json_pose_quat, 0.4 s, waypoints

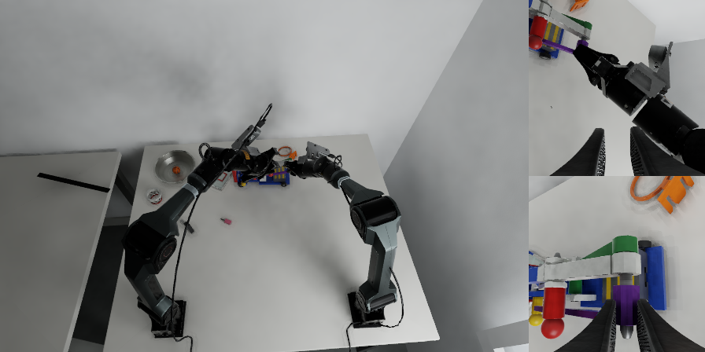R 467 -113 107, 52 41 -75, -3 -87 -50, 18. L 360 -32 278, 40 -62 -68, 19 -67 72, 21. Camera -187 15 1029, 57 -2 -82, -4 -100 -1
{"right": {"position": [0.467, -0.113, 0.107], "rotation": [0.243, -0.932, 0.083, -0.256], "gripper": 0.018}, "left": {"position": [0.360, -0.032, 0.278], "rotation": [0.371, 0.901, 0.168, 0.150], "gripper": 0.021}}

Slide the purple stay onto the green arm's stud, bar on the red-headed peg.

{"right": {"position": [0.479, -0.113, 0.109], "rotation": [0.244, -0.931, 0.084, -0.257], "gripper": 0.000}, "left": {"position": [0.361, -0.032, 0.277], "rotation": [0.371, 0.901, 0.168, 0.152]}}
